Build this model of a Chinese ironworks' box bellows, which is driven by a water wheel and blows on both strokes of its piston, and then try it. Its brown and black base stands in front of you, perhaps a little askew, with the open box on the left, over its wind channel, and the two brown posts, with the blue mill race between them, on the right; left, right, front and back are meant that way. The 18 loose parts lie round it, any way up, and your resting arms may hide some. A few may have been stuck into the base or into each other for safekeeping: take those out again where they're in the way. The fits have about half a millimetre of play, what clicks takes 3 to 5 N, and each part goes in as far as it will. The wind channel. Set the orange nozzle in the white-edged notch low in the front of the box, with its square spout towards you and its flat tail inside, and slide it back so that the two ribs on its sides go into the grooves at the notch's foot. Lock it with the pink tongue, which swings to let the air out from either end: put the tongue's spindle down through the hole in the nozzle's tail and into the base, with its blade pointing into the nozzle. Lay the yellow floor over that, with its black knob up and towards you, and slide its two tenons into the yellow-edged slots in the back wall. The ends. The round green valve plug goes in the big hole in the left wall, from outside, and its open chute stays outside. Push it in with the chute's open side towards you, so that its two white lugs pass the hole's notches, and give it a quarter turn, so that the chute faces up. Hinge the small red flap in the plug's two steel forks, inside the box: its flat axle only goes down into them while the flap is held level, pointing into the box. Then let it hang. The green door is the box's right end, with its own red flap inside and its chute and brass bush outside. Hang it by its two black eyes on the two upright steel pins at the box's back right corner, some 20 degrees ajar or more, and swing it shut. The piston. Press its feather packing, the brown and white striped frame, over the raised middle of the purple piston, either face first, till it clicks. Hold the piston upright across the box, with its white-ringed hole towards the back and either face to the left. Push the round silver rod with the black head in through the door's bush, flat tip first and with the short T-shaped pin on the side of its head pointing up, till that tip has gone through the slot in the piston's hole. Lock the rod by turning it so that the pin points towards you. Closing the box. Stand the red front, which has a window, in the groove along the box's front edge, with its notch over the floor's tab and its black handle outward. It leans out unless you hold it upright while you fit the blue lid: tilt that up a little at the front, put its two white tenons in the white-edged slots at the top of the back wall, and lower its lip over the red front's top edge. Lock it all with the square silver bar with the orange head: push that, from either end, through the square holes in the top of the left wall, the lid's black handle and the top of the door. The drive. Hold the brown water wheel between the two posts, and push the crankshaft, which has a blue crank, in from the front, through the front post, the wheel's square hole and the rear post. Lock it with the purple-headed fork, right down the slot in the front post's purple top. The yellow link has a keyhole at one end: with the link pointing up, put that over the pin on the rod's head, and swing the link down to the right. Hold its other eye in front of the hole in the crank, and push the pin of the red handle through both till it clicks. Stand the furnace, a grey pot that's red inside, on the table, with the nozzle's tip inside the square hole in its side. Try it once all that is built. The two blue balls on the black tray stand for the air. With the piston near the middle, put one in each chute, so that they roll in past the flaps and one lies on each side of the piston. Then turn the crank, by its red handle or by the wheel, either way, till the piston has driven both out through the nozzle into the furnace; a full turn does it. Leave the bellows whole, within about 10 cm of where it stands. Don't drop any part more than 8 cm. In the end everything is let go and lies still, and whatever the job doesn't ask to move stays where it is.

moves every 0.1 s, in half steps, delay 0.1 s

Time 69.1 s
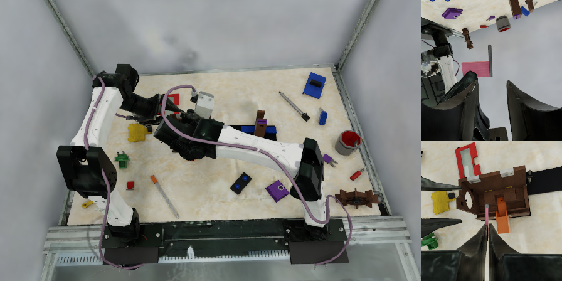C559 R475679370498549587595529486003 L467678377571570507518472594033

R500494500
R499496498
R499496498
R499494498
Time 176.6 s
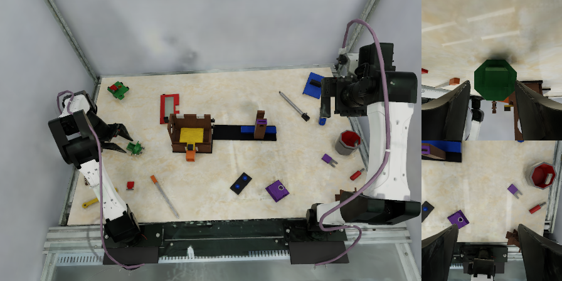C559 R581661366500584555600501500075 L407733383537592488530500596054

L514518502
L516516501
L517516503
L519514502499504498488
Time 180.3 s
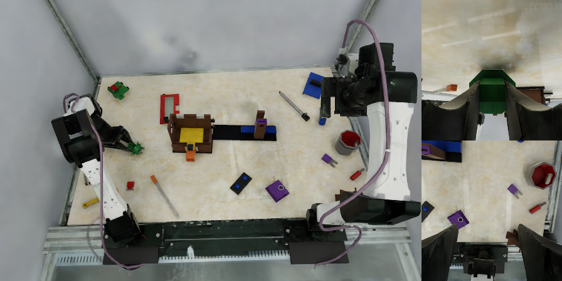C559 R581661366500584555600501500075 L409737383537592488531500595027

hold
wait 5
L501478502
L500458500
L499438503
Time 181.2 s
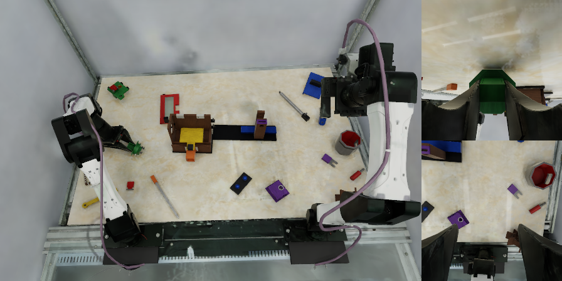C559 R581661366500583555600501500075 L409735383538592487531501595027

L500424504503498501490
L502428517511494499490
L503434525519490497490
L503454543528484493490
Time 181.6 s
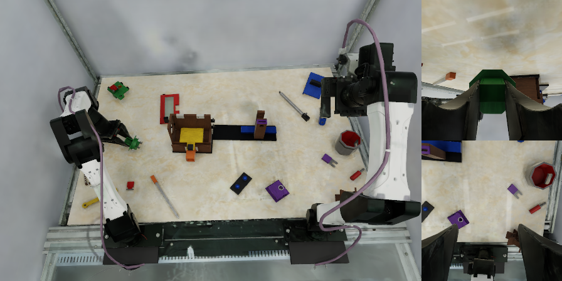C559 R581661366500583555600501500075 L409727386538592491529498596027

L500470560536480491490
L495484594552476488490
L489490619568470484490
L484486630582470480490
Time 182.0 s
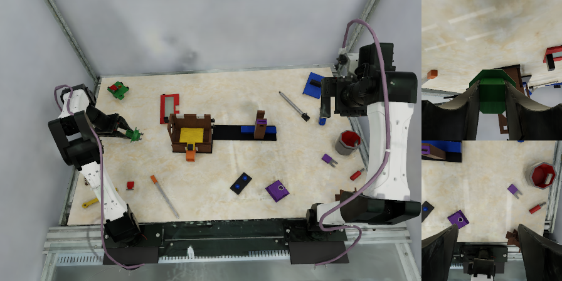C559 R581661366500583555600501500075 L411725394542590509520481596027

L478476638589470477490
R484502526503492501500 L476456634595476476490
R467504552505486502500 L477440627599482476490
R439508590511478504500 L481424603600492478490
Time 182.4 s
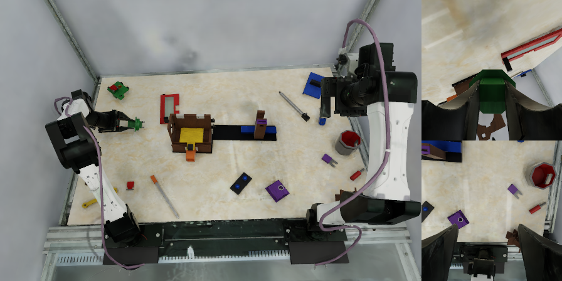C559 R580661367499583555600501502075 L410727409549576542502450587027

R418512620514470506500 L485410583601498479490
R402512632518468509500 L491400558600506482490
R391508631521468512500 L496392538599512485490
R377506622522468514500 L504392509597520488490
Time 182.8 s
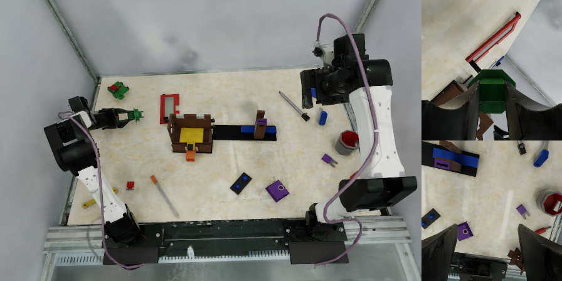C559 R567666383488582556598502519075 L410722416555551566491424565027

R369504615523468515500 L510394488594524492490
R360506604522470518500 L519404462590530498490
R356510597520470519500 L525412446586534503490
R349512583519470520500 L534428428582536509490
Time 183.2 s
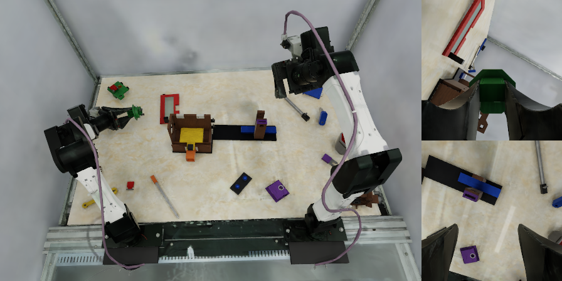C559 R547670397474577558593504535075 L413715413565523573488409540027

R345512576519470520500 L539442416577538511490
R339514563519470520500 L551474413568534516490
R338514555517470521500 L558500414560530518490
R334516543517470521500 L563522433545522516490
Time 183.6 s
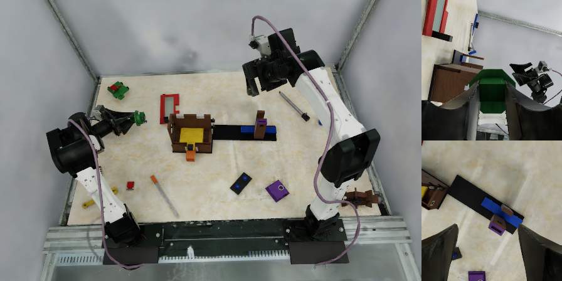C559 R524676405461573556586507551075 L419711403575505566493402516027

R334518534515470522500 L567534454533514513490
R333520522515470522500 L571522472525508510490
R333520513513470522500 L569506482522504509490
R334520503513470522500 L557500490520498508490
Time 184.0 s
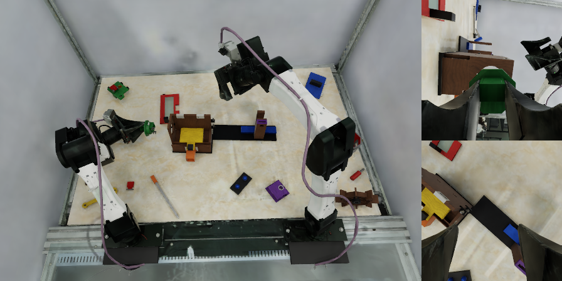C559 R501683407448568552576510564075 L430715396581502559495401509027

R338518497511470523500 L547498497517492507490
R361512493510476520500 L531498500514490506490
R383506493509480518500 L519496502513490505490
R426494498508488516500 L506492504515490504490
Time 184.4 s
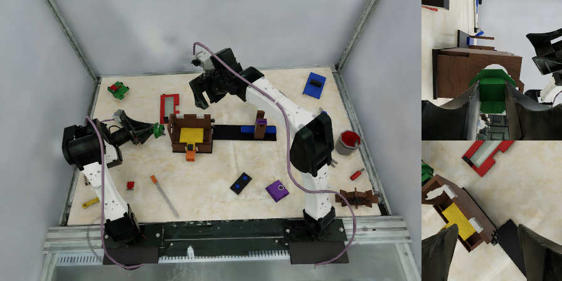C559 R480689404438564546566512574075 L437716396582502558496400509027

R456486506507494514500 L499492503516490506490
R476484510505498511500 L500494500513490505490
R484488508503498510500 L500496500512492505490
R486490507502498508500 L502496499512492505490
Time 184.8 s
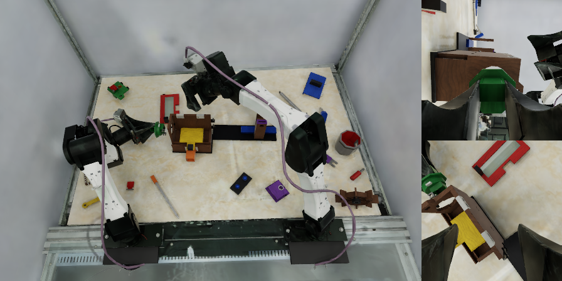C559 R476688404435561546564512575075 L437716396581501559496400508027

R487492504501498506500 L500494500513494505490
R488494503501498506500 L500492500513496505490
R491496504 L498492501513498505490
R495500503 L500496500508498503490
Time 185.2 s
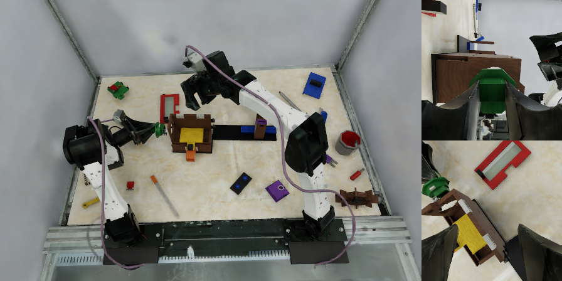C559 R475687405433559546564513576075 L437715396579500561498400503027

hold
hold
hold
hold
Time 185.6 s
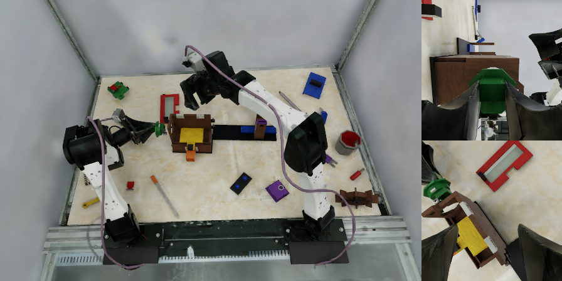C559 R474687405432558545563514576075 L437714396579499562499400500027

hold
L507502501
L512502501
L513500500
L512500501
L510498502500500500490
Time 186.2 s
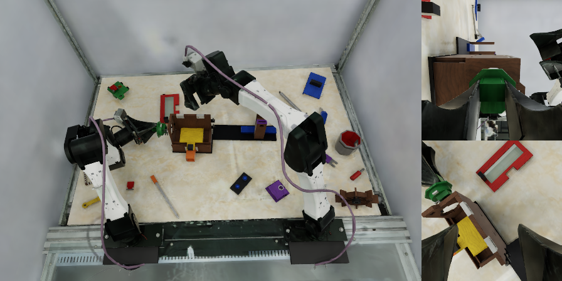C559 R474687405432558545563514576075 L439715396579499561498400501027

L508496503
L507496501
L505496502
L503494501
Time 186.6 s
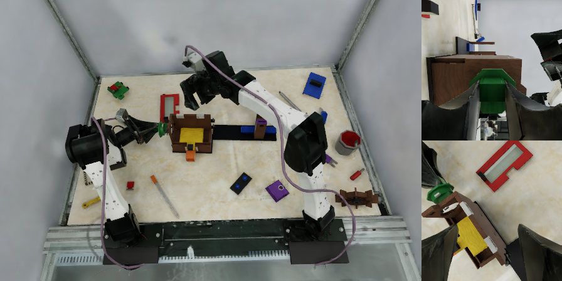C559 R474687405432558545563514576075 L440715396579499561498400501027

L503494501
L501494502
L500494500
L500494500
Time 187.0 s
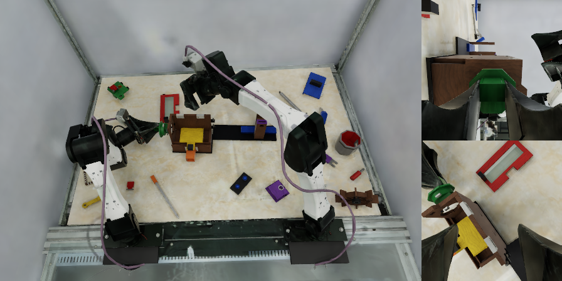C559 R474687405432558545563514576075 L441715396579499561498400501027

L500494500
L500494500
L500494500
L500494500
L500494500
L500494500
L500494500
L500494500
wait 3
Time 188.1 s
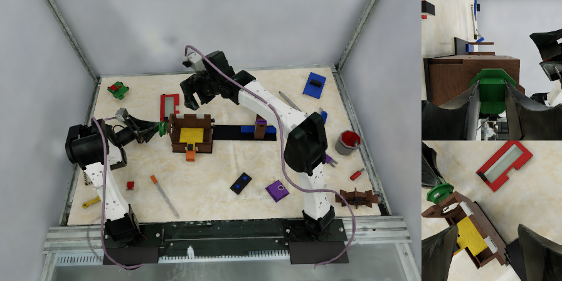C559 R474687405432558545563514576075 L441714396579499561499400500027

hold
L506502499
L513502500
L512500501
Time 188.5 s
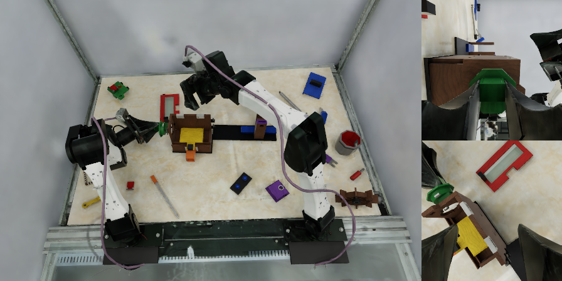C559 R474687405432558545563514576075 L441714396579500561498400501027

L513498500
L512498501
L510498502
L510498502
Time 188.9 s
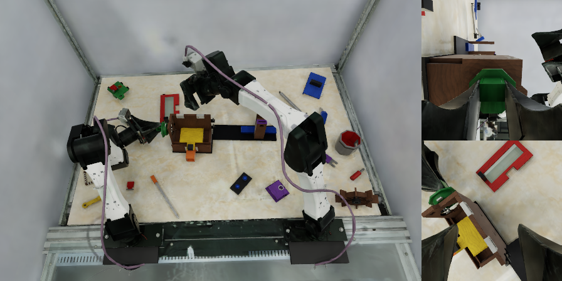C559 R474687405432558545563514576075 L444714396579500561498400502027

L509498500
L507498501
L507496501
L505496502
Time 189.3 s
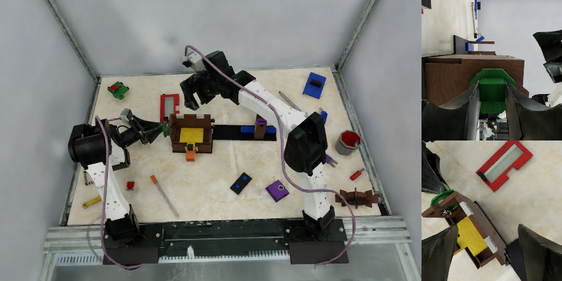C559 R474687405432558545563514576075 L445715396579500561498400502027

L503496501
L503498501504500498490
hold
hold
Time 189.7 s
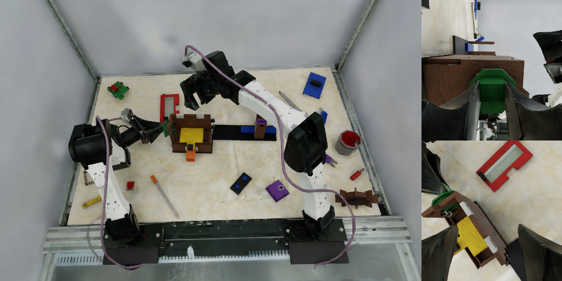C559 R474687405432558545563514576075 L445714396579500561498400501027

hold
hold
hold
hold
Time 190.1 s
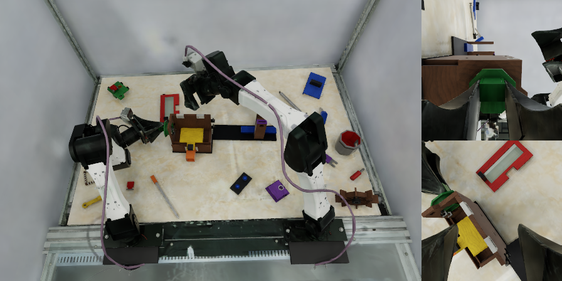C559 R474687405432558545563514576075 L446713396579499561498400500027

hold
hold
hold
hold
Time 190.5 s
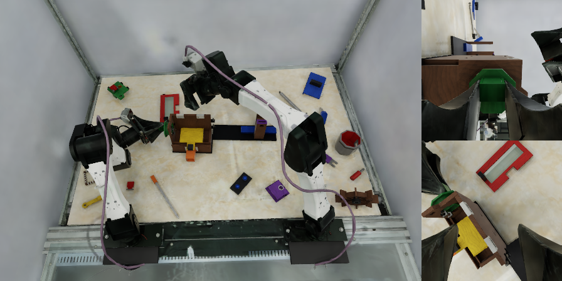C559 R474687405432558545563514576075 L446714396579498561497400500027

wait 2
L505500502
L510500502
L512500501
L512500501
L509500500
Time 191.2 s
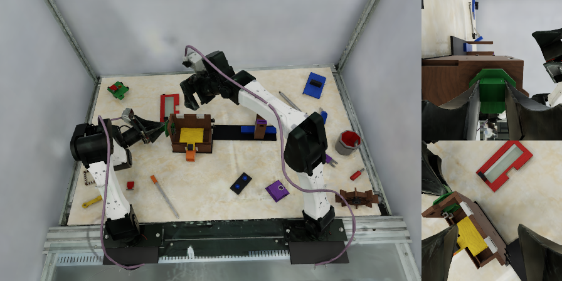C559 R474687405432558545563514576075 L446714396579498561497400500027

L512500501
L512500501
L512500501
L513500500
L513500500
L511500499
L510500497
L509500496
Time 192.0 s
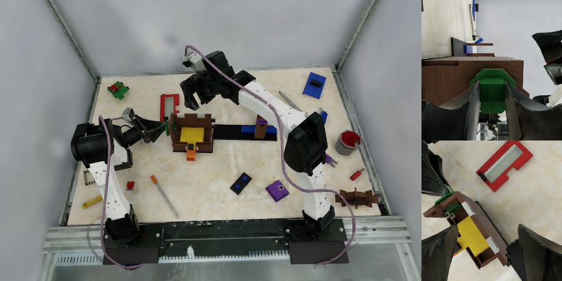C559 R474687405432558545563514576075 L449714396579498561498400500027

L502500495
L489500496
L488500497
L491498495
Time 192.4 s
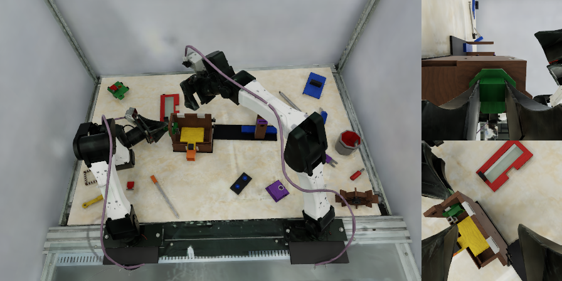C559 R474688405432558545563514576075 L450714396579498561498400500027

L492498497
L492498497
L492498497
L496498497
hold
L504498498
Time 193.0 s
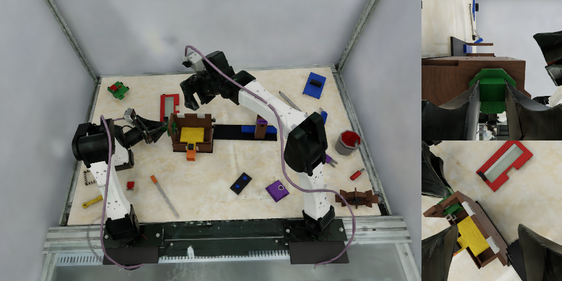C559 R474688405432558545563514576075 L448714396578498562497400501027

L504498498
L507498496
L510498497
L512498497
L514500497
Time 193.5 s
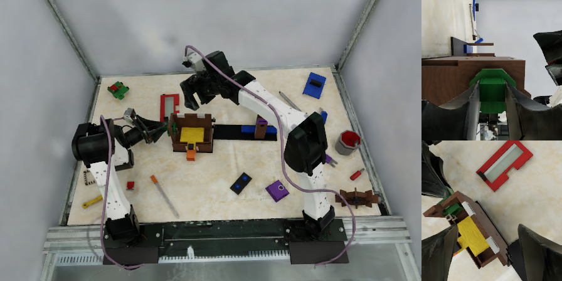C559 R474688405432558545563514576075 L448714396578498562498400500027

L514500497
L513500498
L513500498
L514498497
L514500497
L513498498
L510500497
L506500499
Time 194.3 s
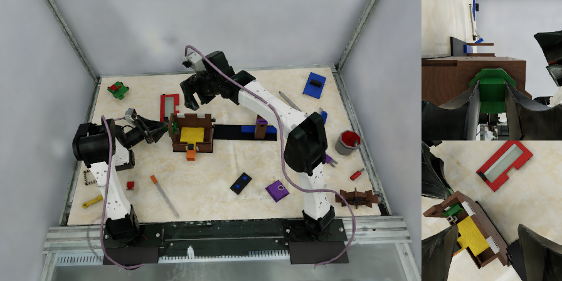C559 R474688405432558545563514576075 L450714396578499562498400500027

hold
hold
L504500500496502502490
L508502503492504502490
L507502501487504502490
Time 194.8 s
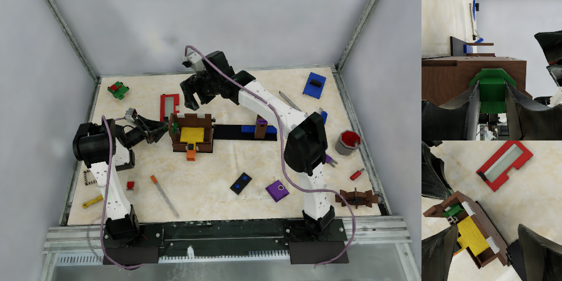C559 R474688405432558545563514576075 L450714396578500562498400501027

L507502501485504501490
L507504501482504500490
L507504501482504500490
L507504501480504501490
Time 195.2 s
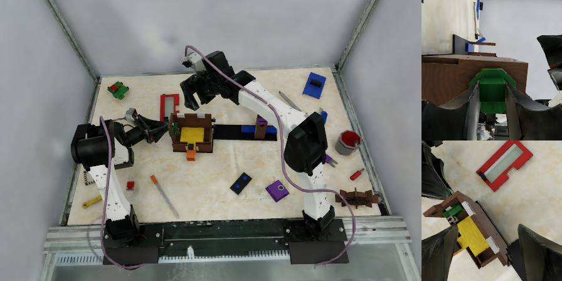C559 R474688405432558545563514576075 L450714396578504562499400508027

L507504501480504501490
L507504501479504499490
L507504501479504499490
L509504500479504499490
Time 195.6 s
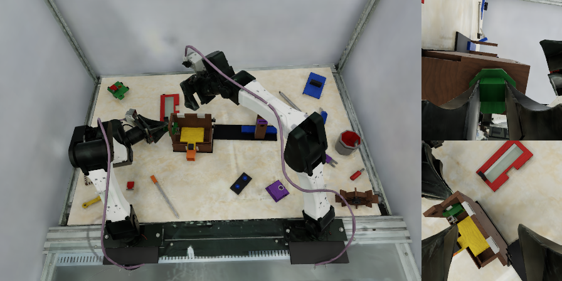C559 R474688405432558545563514576075 L450715396578510562500401515027

L509504500478504500490
L509504500477504498490
L507504501477506498490
L507504501477506498490
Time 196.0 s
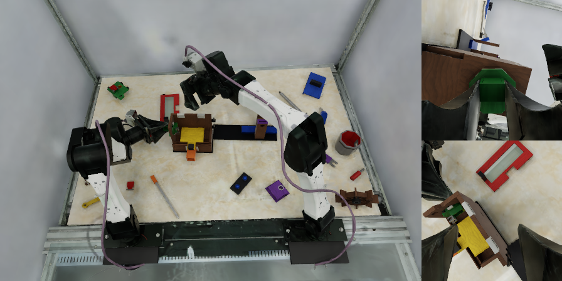C559 R474688405432558545563514576075 L450715396578515561501403523027

L507504501477504498490
L507504501477504498490
L507504501478504500490
L507504501477504498490
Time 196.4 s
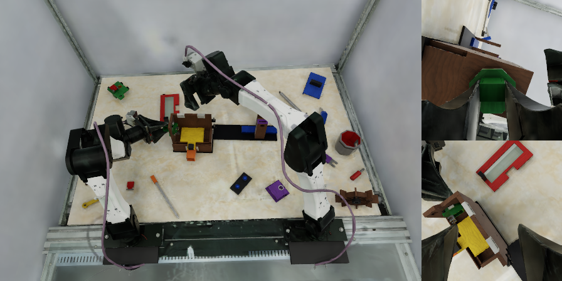C559 R474688405432558545563514576075 L450716396578521559501405532027

L507504501478504500490
L507504501484504499490
L507502501488504499490
L507502501492504497490
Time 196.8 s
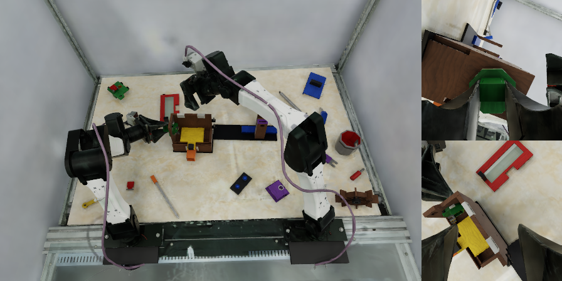C559 R474688405432558545563514576075 L450716396578525557501408538027

L507502501495504498490
L507502501495504498490
L507500501
L507500501
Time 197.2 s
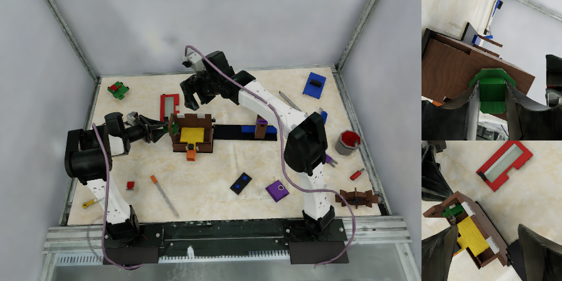C559 R474688405432558545563514576075 L450716396578526556501408540027

L507500501
L505500502
L505500502
L505500502
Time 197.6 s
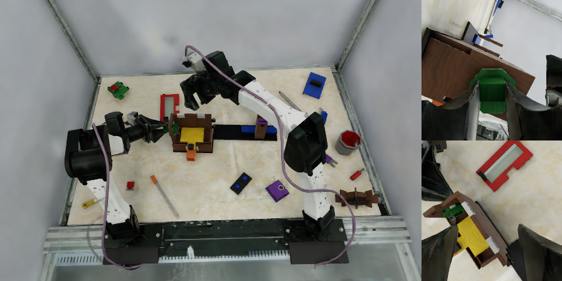C559 R474688405432558545563514576075 L450716396579526556501409541027

L504500500
L505500502
L504502500491500500490
L502504499484500499490
L501506497476500501490
